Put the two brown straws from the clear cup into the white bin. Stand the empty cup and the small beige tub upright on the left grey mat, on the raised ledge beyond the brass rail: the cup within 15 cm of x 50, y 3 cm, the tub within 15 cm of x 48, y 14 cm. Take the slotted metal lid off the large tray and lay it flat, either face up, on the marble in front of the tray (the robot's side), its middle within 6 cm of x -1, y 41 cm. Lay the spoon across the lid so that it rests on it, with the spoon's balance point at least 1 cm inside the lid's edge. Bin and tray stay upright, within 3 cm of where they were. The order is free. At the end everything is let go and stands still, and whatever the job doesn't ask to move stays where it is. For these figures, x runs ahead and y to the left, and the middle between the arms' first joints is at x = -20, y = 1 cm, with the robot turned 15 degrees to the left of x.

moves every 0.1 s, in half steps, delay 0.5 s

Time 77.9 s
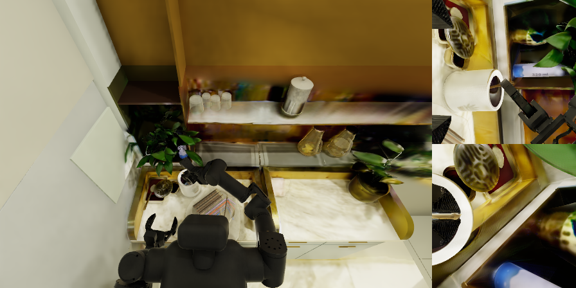C552 R450775401446571545558493581007e551735333 L434771339512524596599503487105e420722199

R500500500500502500514
R498500501500502500514
R497500500500500500512
R497500497500498500505e512482511
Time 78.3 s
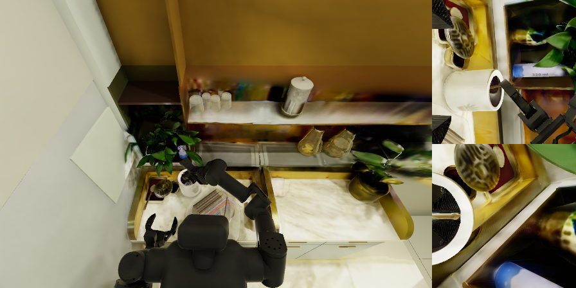C552 R450775401446571545558493581007e551735333 L434771339512524596599503487105e420722199

R522480479500500500510e535484507
R552460469502502499509
R555446457501500502518
R554448452500500500514
R531470472498500501510e540488501
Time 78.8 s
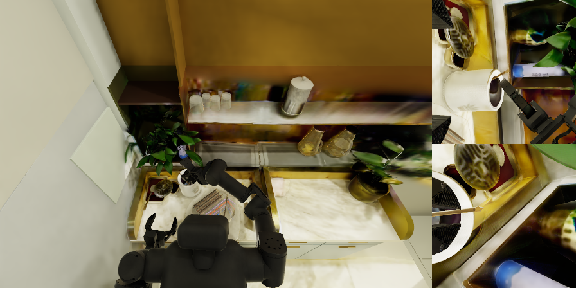C552 R450775399446572545558494581020e553735333 L434771339512524596599503487105e420722199

R506488492e526482507
hold
hold
hold
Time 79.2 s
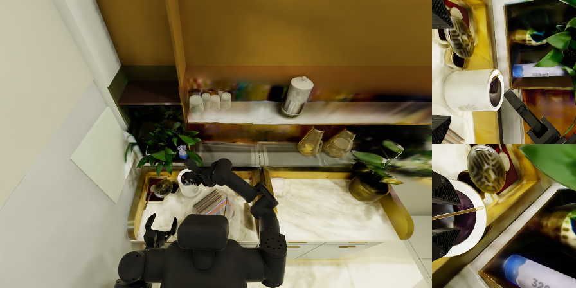C552 R461766391447572545559493581037e560734333 L434771339512524596599503487105e420722199

hold
hold
hold
hold
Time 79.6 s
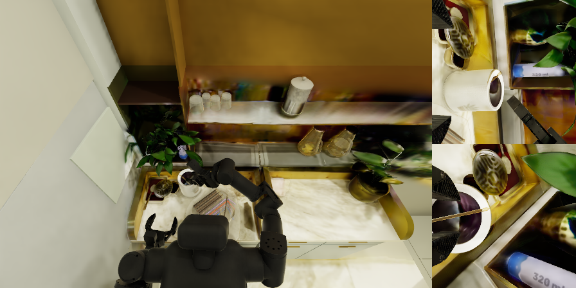C552 R462765391447572545559493581039e563733333 L434771339512524596599503487105e420722199

R502500499500500503500e505504496
R509502492495502507500e514514488
R519504482489502515500e524530475
R532504479484506521500e536546459
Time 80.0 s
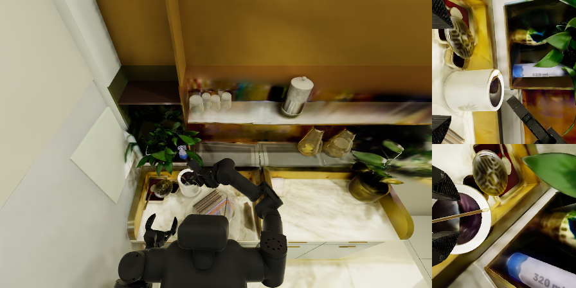C552 R462765391447572545559493581040e563733333 L434771339512524596599503487105e420722199

R549506477481510527500e546556443
R563508473479512531500e555560428
R583510472480514529500e562560415
R599510469482516528500e564554402
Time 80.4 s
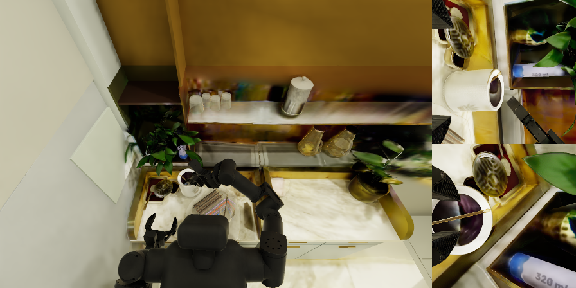C552 R464765389442570542560502580040e567737329 L434771339512524596599503487105e420722199

R612512466484518524500e569544393
R623514460487518519500e568532385
R626512454490518513500e569520383
R623512447494514508500e566504382
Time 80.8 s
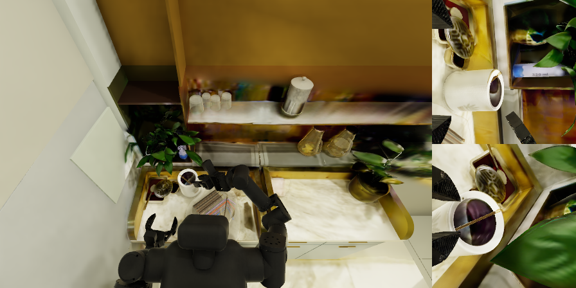C552 R478767384432563538563525573040e578747315 L434771339512524596599503487105e420722199

R612510440496512501500e561492389
R601508439497510497500e556480399
R584504438499504496500e549474412
R568502444499502493500e541470427
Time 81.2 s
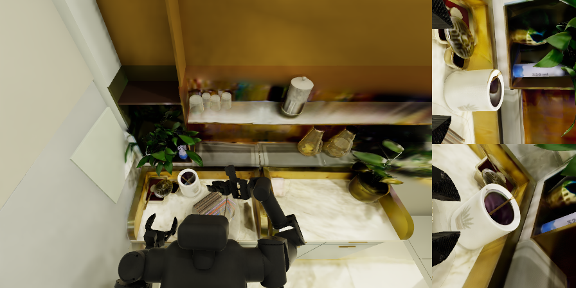C552 R501768375429557540567539563040e591752294 L434771339512524596599503487105e420722199

R551502452499500493500e532470445
R535500461498498494500e523476460
R520500478e515484477
R508500491e507494489
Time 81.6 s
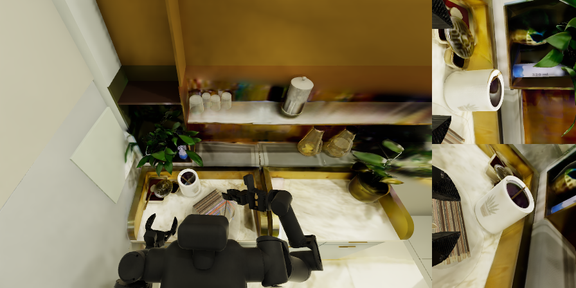C552 R520769363431559543570539559040e601749276 L434771339512524596599503487105e420722199

R502500496
hold
hold
hold
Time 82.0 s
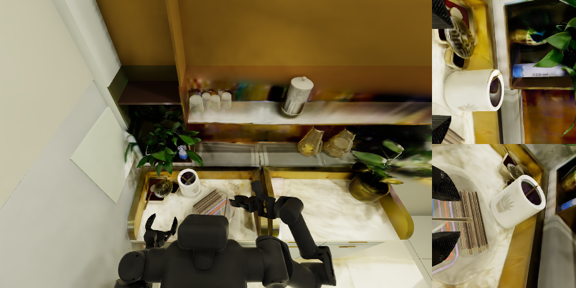C552 R526769357433561542571538559040e606746268 L434771339512524596599503487105e420722199

R493508504
R486518509
R472534516498500501492e499502511
R464544522498500501492e493506516
R463546518498500501490
R460536518498500501494
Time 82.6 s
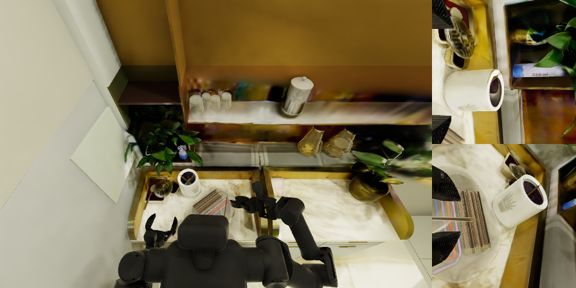C552 R526771357434562542572537559040e606745268 L434771339512524596599503487105e420722199

R468526514
R477516514
R490508506501500502471
R496502501501500502471
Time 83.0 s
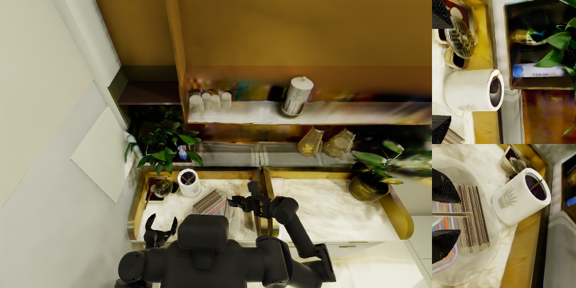C552 R521778361434562543572537558032e604747271 L434771339512524596599503487105e420722199

R499500498498498501481
R499500498500498500495
R500500500500500500495
R499500498500500500495
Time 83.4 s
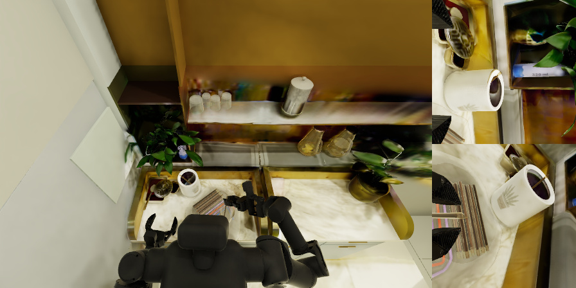C552 R516781364434561543572537558020e602750273 L434771339512524596599503487105e420722199

R500486503
R499470506
R503444513504496505495
R506430516505490509495
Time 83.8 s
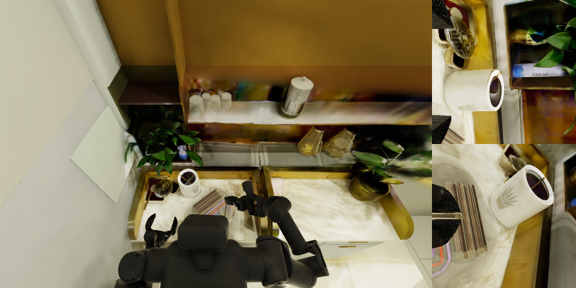C552 R516782364433561542572538559006e601750274 L434771339512524596599503487105e420722199

R511426517507482515495
R514424514510474521495e538456520
R517428514510474521495e537454516
R519430513510476518495
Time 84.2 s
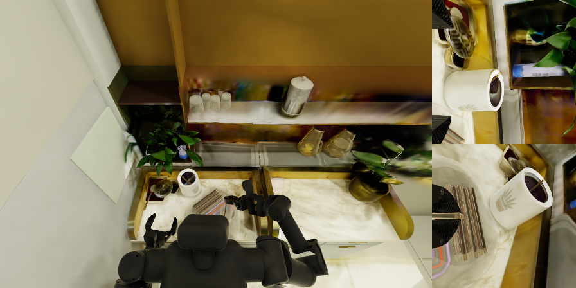C552 R515776363431560541570539560006e603748276 L434771339512524596599503487105e420722199

R515428511510474521495
R513428510510474521495
R511446509506480516495
R508460509505486512495
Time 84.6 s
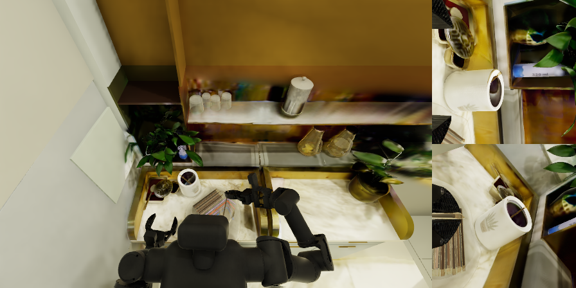C552 R517759365416546528549545575006e608742281 L434771339512524596599503487105e420722199

R505482506502494506495
R504494505
hold
hold
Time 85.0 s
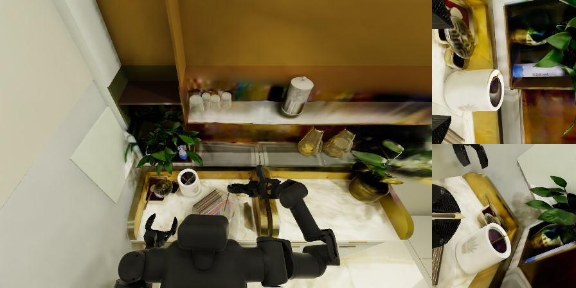C552 R519746366406532515529546584006e611737285 L434771339512524596599503487105e420722199

R488498507506504501495
R475494511511506501495
R451488513518510503495
R437484519525516505495
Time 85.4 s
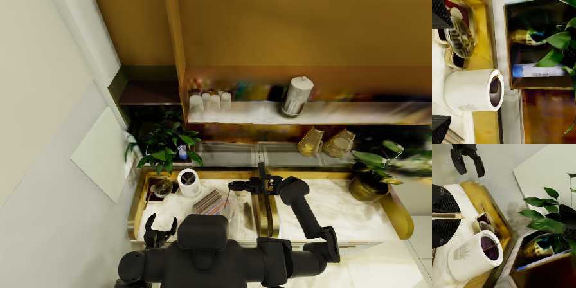C552 R519744367406531514528545585006e610737286 L434771339512524596599503487105e420722199

R448486510518510506495
R448488507517510504495
R439486520524514504495
R441488508518508506495
R443488506518510506495
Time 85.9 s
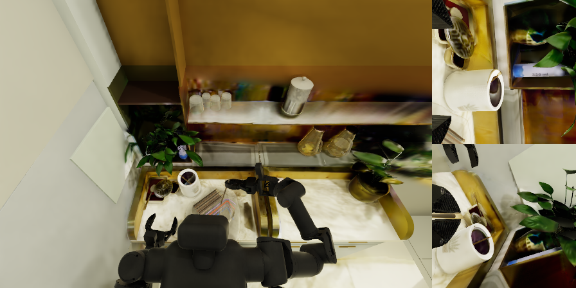C552 R511742371407527526535535587006e607741285 L434771339512524596599503487105e420722199

R436486517522516505495
R441488505518510506495
R441488505518510506495
R436486517522514505495
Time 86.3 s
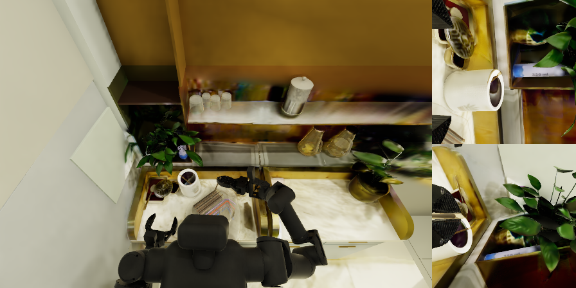C552 R500740375410520538542522588006e600750284 L434771339512524596599503487105e420722199

R440488506518508506495
R441488508518510506495
R436488517522514505495
R441492508515508506495
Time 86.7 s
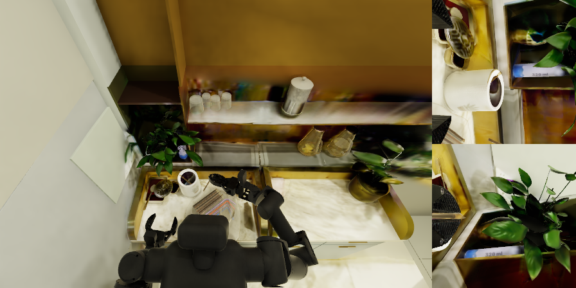C552 R491738378414512549551511586006e593755283 L434771339512524596599503487105e420722199

R448514512508506501495
R450532524507508496495
R454530517
R462538516498500494495
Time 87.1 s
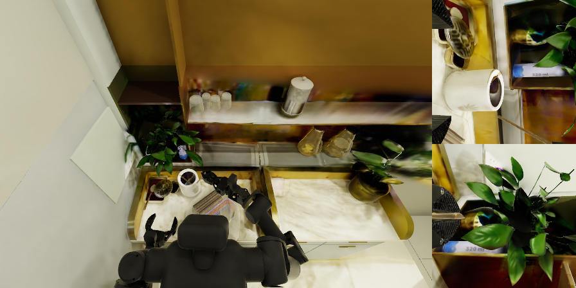C552 R479735382419501558558499581006e584760283 L434771339512524596599503487105e420722199

R465550524497502490495
R462558526494502487495
R475536513495500491495
R477534514495500491495
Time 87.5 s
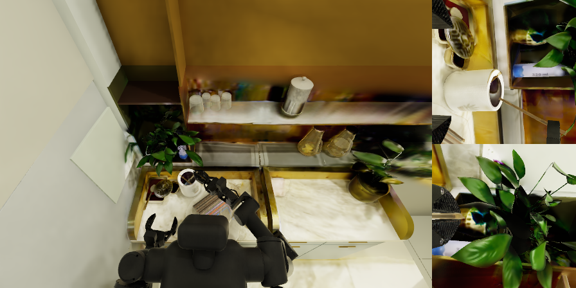C552 R469740385421498562562495579006e577763286 L434771339512524596599503487105e420722199

R473550520494502487495
R467562523493502485495
R477536514495500491495
R483534511496500493495e498490525
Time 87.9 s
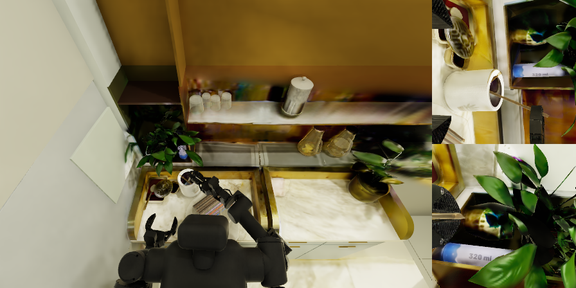C552 R463750389422507562562492578006e571764291 L434771339512524596599503487105e420722199

R485540513495500491495e500490528
R486546512495500488495
R491534511497500490495
R488526507498500494495
